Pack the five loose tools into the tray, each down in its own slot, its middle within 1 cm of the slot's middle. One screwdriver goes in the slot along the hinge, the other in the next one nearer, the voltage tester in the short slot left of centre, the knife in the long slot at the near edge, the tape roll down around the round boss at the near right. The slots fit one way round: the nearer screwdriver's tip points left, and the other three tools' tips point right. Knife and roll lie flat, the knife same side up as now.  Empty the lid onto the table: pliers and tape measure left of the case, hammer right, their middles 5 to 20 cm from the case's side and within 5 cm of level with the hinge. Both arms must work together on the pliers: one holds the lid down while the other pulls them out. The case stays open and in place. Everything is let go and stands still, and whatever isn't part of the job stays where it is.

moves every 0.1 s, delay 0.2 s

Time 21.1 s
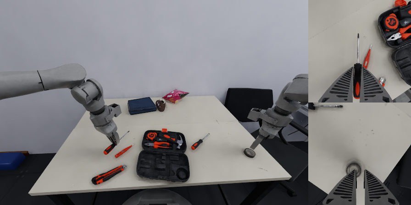C532 R637644363497600505578499563022e629536282 L451637363509598515586501448018e394519299 E500533

L539495496501521499500
L538496495500521500500
L538497492500521500500
L538499490499520500500e522489516
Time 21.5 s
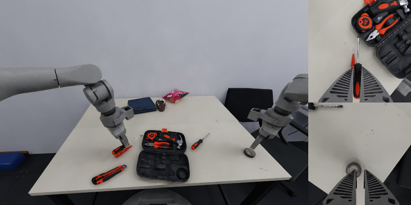C532 R637644363497600505578499563022e629536282 L465637360513598512567501426018e400517306 E500533

L538499490499520499500e525484517
L540494497501521499500
L540494496501521499500
L540497493500521499500
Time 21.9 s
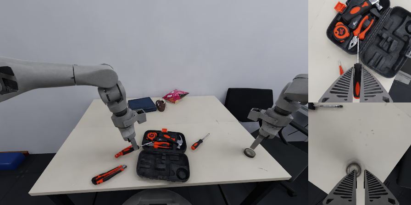C532 R637644363497600505578499563022e629536282 L478638356515599507544499410018e409514312 E500533

L538497493500520499500e530483512
L525496496501513499500e522483507
L522494501502511499500
L521496500501511500500
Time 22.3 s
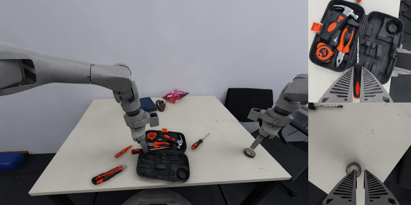C532 R637644363497600505578499563022e629536282 L491638353517599502519499402018e419510317 E500533

L522497497500511500500
L517498498500509500500
L512502499500506499500
L509504500501504499500
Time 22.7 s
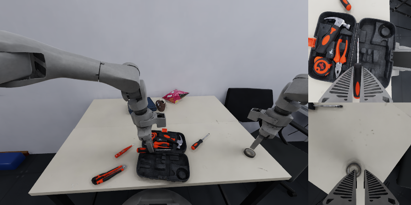C532 R637644363497600505578499563022e629536282 L498637352517599500505499400018e425507319 E500533

L507505500501503500500
L506505500500503500500
L505504500
L504504499500502500500
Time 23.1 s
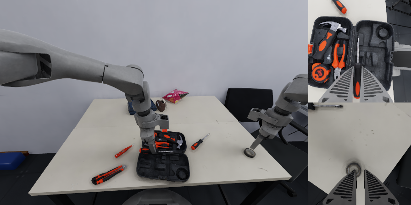C532 R637644363497600505578499563022e629536282 L501639352517599500499500400018e428507320 E500533

L504504500
L505504500500502499500
L504502500
L502501500
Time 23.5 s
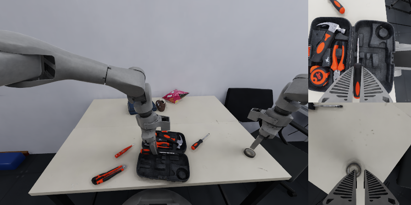C532 R637644363497600505578499563022e629536282 L503641352517599499497500400018e429508321 E500533

hold
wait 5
R500506499 L501503500500501500500
R501511499499499500500 L501506499
R500512498 L501505499
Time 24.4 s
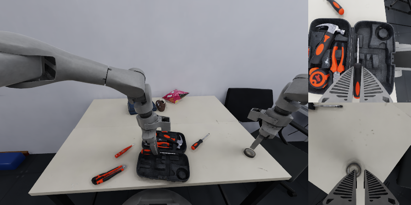C532 R637645363497600505578499563022e629536282 L503641352518598499496500400018e430508321 E500533

R499511498 L501505500
R499510498 L501504501
R500508498 L500504501
R500507499 L500504501
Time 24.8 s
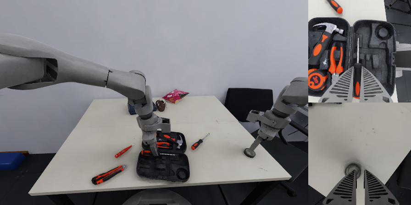C532 R638648363497600504577499564022e629537283 L504643351518598499495499400018e430509322 E500533

R500505499 L500503501
R499504499 L501503501
R499503500 L501504502
R499502500 L500506502
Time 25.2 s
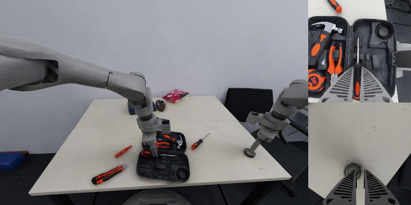C532 R638650363497600504577500564022e629538283 L504645351518598499495499400018e430510322 E500533

L500504501
R499501500500501501494 L501502501500500500514
R499501500500501501494 L501500501500500500506
R500500501500500500490
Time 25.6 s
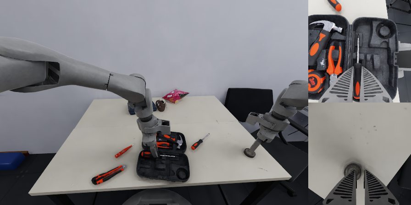C532 R638651362497600504577500564021e629538284 L504646352518598499495500400019e431511322 E500533

R499500501500500500491
R499500501500500500493
R500500500500500500495
R500500500500500500495
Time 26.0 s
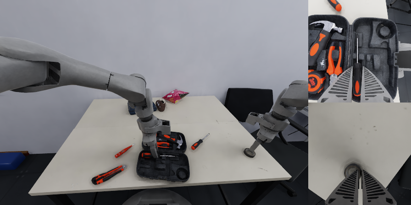C532 R638651363497600504577500563008e628538284 L504646352518598498495499400024e431511322 E500533

R500500500500500500495
R500500500500500500504
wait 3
R500478500 L497486501
R500455500 L494471502500498500500
R488460498501498500500 L485476503500492500500
R474476495501496500500 L477490505500488501500
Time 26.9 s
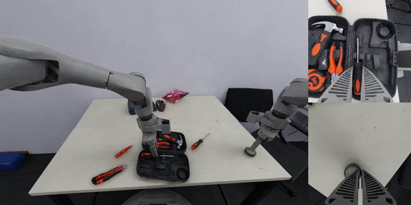C532 R637646362497600503577501564007e629537283 L503643352518598499495500400024e430510322 E500533

R472487492500495500500 L475498504500488501500
R472493492500495499500 L477500503500489500504
R469498491500494499500 L475501503500488500500
R464500489500494500500 L474501504499487500500
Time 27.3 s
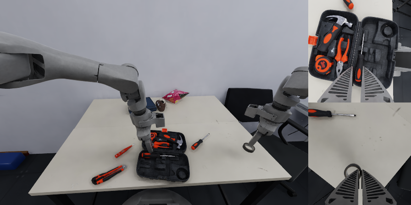C532 R628637360496600504574500568007e631533279 L496638354517598502510500400024e423507319 E500533

R464500489500494501500 L474501504499488500500
R464499489500494500500 L474501504500488500500
R464499491500494500500 L475500503500487500500
R464499491500494500500 L475501503499487500500e487495491
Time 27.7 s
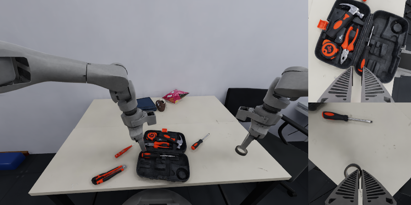C532 R614637356496600503568500574007e631533278 L486638356517598505526500403026e416509316 E500533

R464500490500494500500 L474501504499488500500e489493492
R463500489500493500500 L476497510501488500500
R463501488499493500500 L476498508501487500500
R464501489499493500500 L474500506500487500500
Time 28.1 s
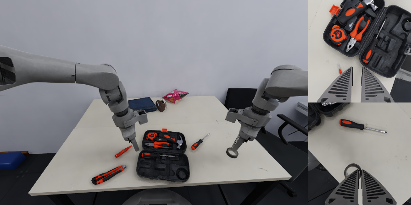C532 R600636352496600504562500579007e631533279 L477639357516599507542500409026e410508312 E500533

R464501489500494500500e495492514 L474500505500488500500
R464501488500494500500e494491515 L474500505500488500500e490495491
R465496494501493499500 L474500505499487500500e491494491
R464498493500493499500 L476496510501487500500
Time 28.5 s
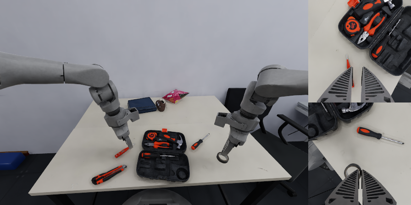C532 R585637347495600502555501584007e629532284 L467639359514599510557500418026e405509308 E500533

R464501489499493500500 L482505507501491500500
R465502488499493500500 L488515503500494500500
R465502488500493500500 L491520501499495500500
R464502488500493499500e486489523 L494513500499497499500
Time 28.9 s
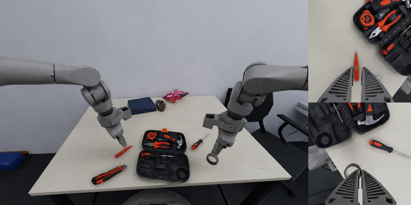C532 R571636344495600503547500588007e626530291 L459640361512598512568501427026e402508306 E500533

R464502487499494499500e484485525 L498505498
R464497497501493500500
R465498496501493500500 Le503494501
R465500492501494500500 Le503494502
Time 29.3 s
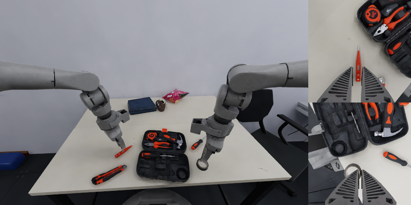C532 R557637338495600501539501592007e620527300 L457644362512598512571500429026e401510306 E500533

R469501492500495500500e480485521 L504496502
R477501494500496500500e483481516 L502499500
R482500502502497500500 L499502497
R486504501501497500500 L499502498
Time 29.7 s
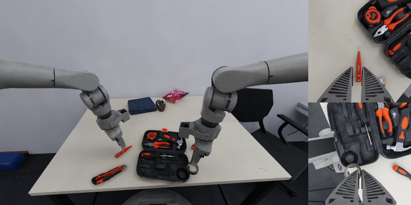C532 R544637334495600500532501595007e613525307 L457643362513598513571500429026e402509306 E500533

R489508497
R491507497e490490508
R493506498500499500500e491487507
R493501503
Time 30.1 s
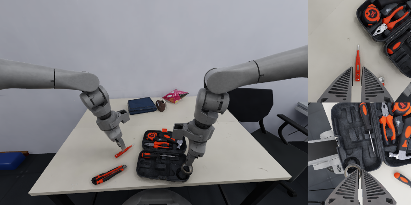C532 R539639333495600501529501596007e609522311 L457644361513599512570500429026e402509306 E500533

R494502501
R496503499
R497504499500499500500
R497504499e493492504 Le503495501
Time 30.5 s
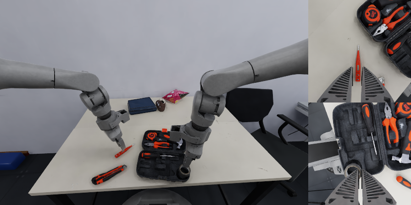C532 R536640333495600502528500596007e606519313 L457644361513598512571500429026e402509306 E500533

R497503500e493490504 Le503495501
R497499503 L501497503
hold
L499502498
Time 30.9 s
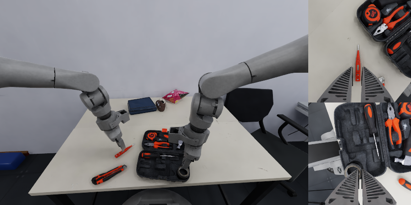C532 R535641333494600502527500596007e605517314 L457644362513598512571500429026e403508306 E500533

L499502498
hold
hold
hold
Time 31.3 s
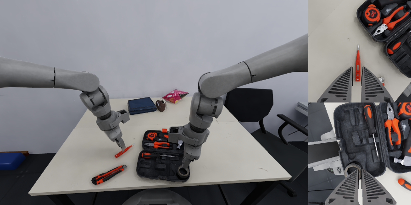C532 R535641333494600502527500596007e604517314 L457644361513599512571499429026e403508306 E500533

hold
L501506501
L502512502501501501500
R500505500 L501515502
R499508500 L500514501
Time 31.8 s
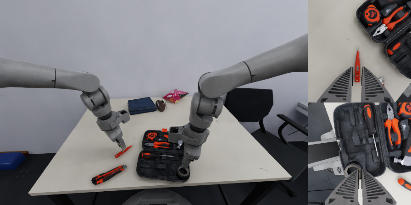C532 R535641333495600502527500596007e604517314 L458645362513598512570500429026e403508307 E500533

R499507500 L498509501
R500507501 L498508500
R501507502 L499508501
R501507502e497500502 L499509500
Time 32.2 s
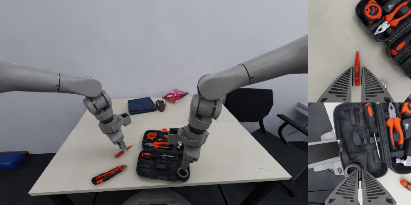C532 R534643332494600501528501596007e604518314 L458649362512598512570500429026e404511308 E500533

R501505502e497499502 L498507500
R499504503 L498505500
R500505503 L499503501
R501506502 L499502501
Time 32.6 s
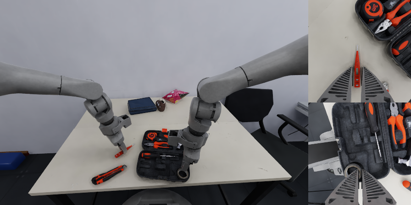C532 R535645332494600501528501596007e603518315 L458652362512598513570500429026e405512309 E500533

R501506501 L499502501
R500504501500500499514 L499502501500500500494
R500502502500500499505 L499502500500500500494
L499501500500500500488
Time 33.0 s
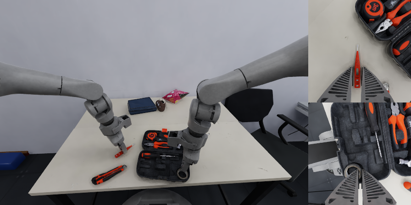C532 R535646332494600501528500596009e603519315 L458652362512598513570501429025e405512309 E500533

L499501500500500500489
L500500500500500500491
L500500500500500500492
L500500500500500500495
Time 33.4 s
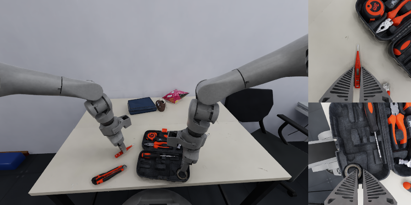C532 R535647333495600501528500596012e602519316 L458652362512598513570501429015e405512309 E500533

L500500500500500500495
L500500500500500500504
hold
hold
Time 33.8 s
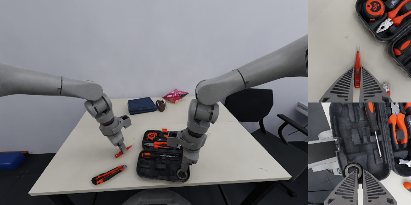C532 R535647333495600501528500596012e602519315 L458652362512598513570501429015e405512309 E500533

hold
R502486502 L500478500
R503471503 L500455499
R505474507502507501500 L508457499501506500500
R507486511503515501500 L515472496501511500500
R510496514504519501523 L524488488500516500500
R512499517504520501523 L529495485500519500500
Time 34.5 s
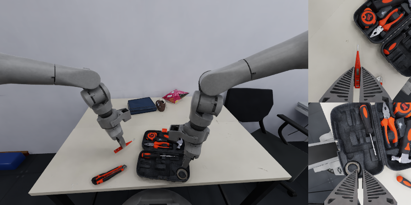C532 R536639334495600502534499594012e605515314 L460640361513598512567500425015e404506307 E500533

R513499518504520502513 L532498482500521500500
R513499519504520502500 L534498483500521500500
R513499518504520501500 L534498483500521500500
R513500517504520501500 L533499483500521500500
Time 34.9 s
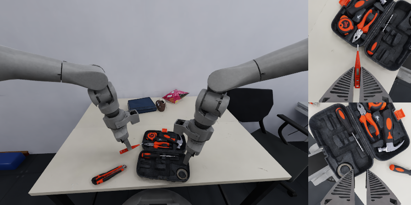C532 R540639340495599509558496581033e609516310 L470639355515598508545500411015e407504309 E500533

R513500517504520501500e511508490 L533499482500520500500
R512500517503520501500e510508491 L533499482500520500500
R511501516503520502500 L533499483500521500500
R512500517504520502500 L533500483500521500500
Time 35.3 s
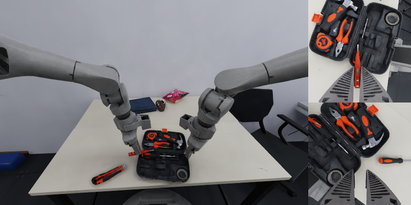C532 R545638347497599515578493562034e614517306 L483638349517598504518500402015e415502313 E500533

R514501514503520501500 L526508486500517500500
R513501513503520501500e503496496 L519516488500513500500
R513502514503520501500e501494498 L510513493499506500500e507512507
R511498518504519501500 L504505497e501508503
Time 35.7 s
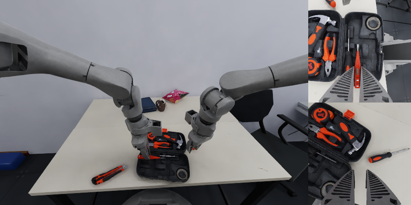C532 R550638353500598520592492538034e617519304 L494640343517598499493501400015e422501317 E500533

R512499517504519501500
R514501516504520501500
R513501514503520501500e497491503
R512501514503520501500e494487506
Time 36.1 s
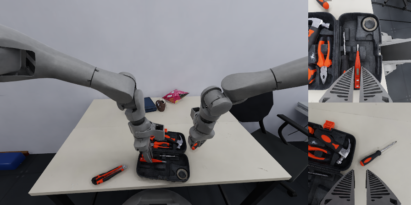C532 R555638360505597524599492511034e617518303 L496642342518598498490500401015e424503318 E500533

R512496521505519501500
R513498519504520501500
R514500515503520501500e494497506
R513501516504520501500e492496508
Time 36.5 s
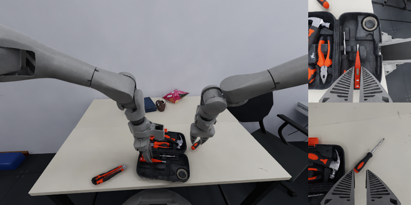C532 R560638366510596526598494483034e616516304 L496643342518598498490500401015e424503318 E500533

R513499518505519500500
R513499517504520500500
R512501514503520501500
R512503513503518501500
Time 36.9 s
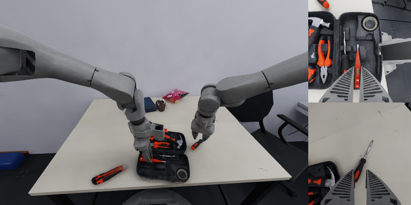C532 R565638372517595527590497456034e614517306 L496643342517598498490500401015e424503318 E500533

R509503508502512500500
R505506504501505500500
R502508502500502500500
R501508502
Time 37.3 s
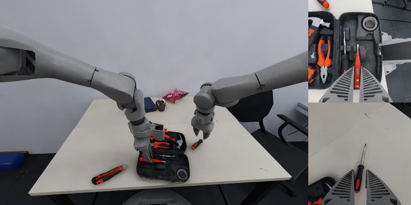C532 R568639376521594526579499439034e612519308 L496643342517598498490500401015e424503318 E500533

R501507501501502500500
R501506501
R500506501
R500506501
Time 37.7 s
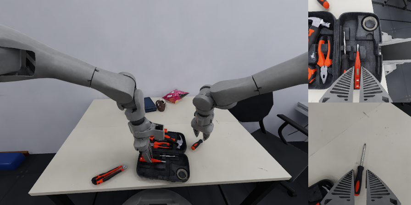C532 R569642377522594526578499437034e611521309 L496643342517598498490500401015e424503318 E500533

R501505502500501500500
R501503502
R500501502e502505499
Re502505498
